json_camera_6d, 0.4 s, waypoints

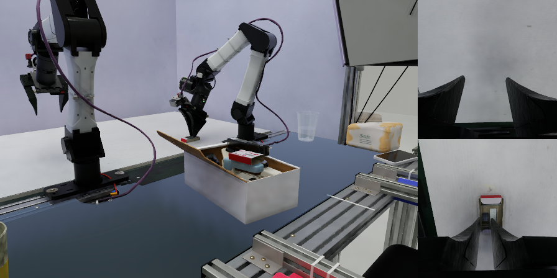R -64 -27 1271, -38 91 -13, -66 -18 73, 19. L -520 -99 1035, -38 66 65, 78 -16 61, 70. Camera 331, 0 -97 -25
{"right": {"position": [-0.064, -0.027, 1.271], "rotation": [-0.641, -0.363, -0.676, -0.664, -0.180, 0.726], "gripper": 0.019}, "left": {"position": [-0.520, -0.099, 1.035], "rotation": [-0.503, -0.737, 0.451, 0.777, -0.158, 0.609], "gripper": 0.070}}

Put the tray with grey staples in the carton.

{"right": {"position": [-0.065, -0.035, 1.271], "rotation": [-0.635, -0.371, -0.678, -0.666, -0.183, 0.724], "gripper": 0.045}, "left": {"position": [-0.520, -0.099, 1.035], "rotation": [-0.504, -0.737, 0.450, 0.777, -0.158, 0.610], "gripper": 0.070}}
